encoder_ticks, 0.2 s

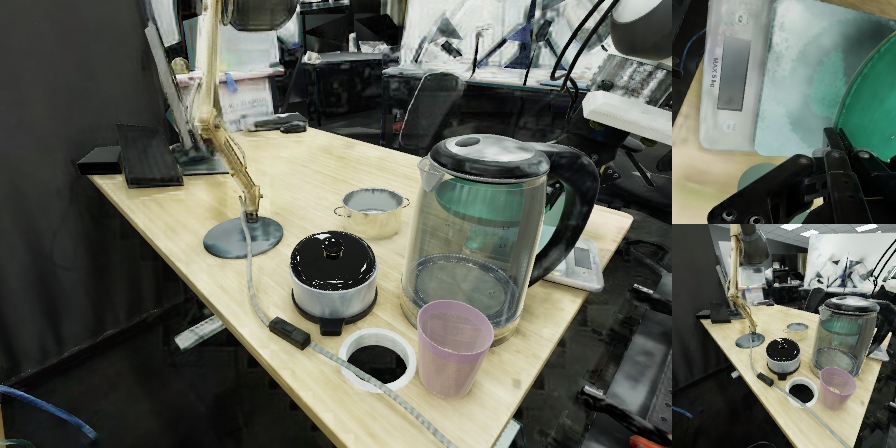R joints -3 -16 -11 -169 29 163 19, 360 -78 91, 23 14 -96, 83 49 27, 3. Camera 204 530 349, 65 -58 -49, -67 -74 -2
2009,1867,1928,123,2373,3898,2269,3

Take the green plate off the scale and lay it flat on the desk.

2007,1860,1931,121,2371,3897,2273,0
